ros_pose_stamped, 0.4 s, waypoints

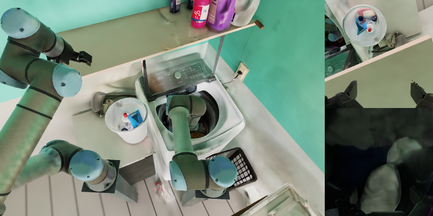R 583 -72 -923, 10 10 -99, -28 96 7, 88. L 369 331 65, 47 0 -88, 1 100 0, 88. Camera -175 -47 603, 53 3 -85, 5 -100 -1
right_pose: {position: {x: 0.5827, y: -0.0719, z: -0.9230}, orientation: {x: -0.141, y: 0.987, z: 0.043, w: 0.058}}
right_gripper: {position: 0.0876}
left_pose: {position: {x: 0.3694, y: 0.3313, z: 0.0646}, orientation: {x: 0.005, y: 0.970, z: 0.000, w: 0.242}}
left_gripper: {position: 0.0876}

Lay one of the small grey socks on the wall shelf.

right_pose: {position: {x: 0.5806, y: -0.0722, z: -0.9327}, orientation: {x: -0.137, y: 0.988, z: 0.043, w: 0.060}}
right_gripper: {position: 0.0835}
